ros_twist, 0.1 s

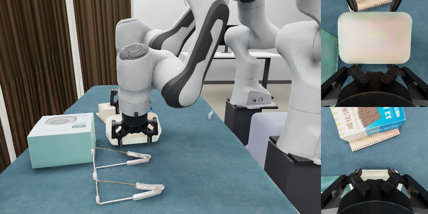R 559 84 69, 2 -12 -99, -99 -16 -1, 85. L 534 220 17, 6 -39 -92, -99 -16 1, 81. Camera 467 909 360, -2 -95 -31, -100 2 0

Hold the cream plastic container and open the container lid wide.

right_twist: {linear: {x: -0.006, y: 0.032, z: 0.079}, angular: {x: 0.00, y: 0.00, z: 0.00}}
right_gripper: {position: 0.085}
left_twist: {linear: {x: 0.003, y: -0.002, z: 0.007}, angular: {x: -0.15, y: -0.03, z: 0.01}}
left_gripper: {position: 0.081}
